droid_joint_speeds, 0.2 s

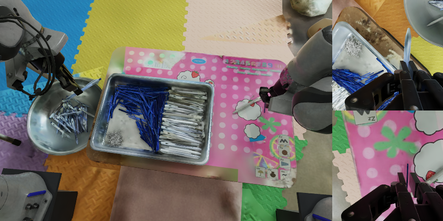R joints -1 8 24 -157 -13 163 45, 352 -314 308, 0 -2 -100, 19 98 -2, 16. L joints -17 -7 2 -155 -23 137 55, 332 332 386, -22 -23 -95, 76 57 -31, 8. Camera 51 -8 984, 36 7 -93, 8 -100 -5

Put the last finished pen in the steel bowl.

[0.01, -0.02, 0.00, -0.01, 0.04, -0.01, -0.03, 0.82, 0.32, 0.09, 0.37, 0.02, 0.47, -0.15, 0.74, 1.00]
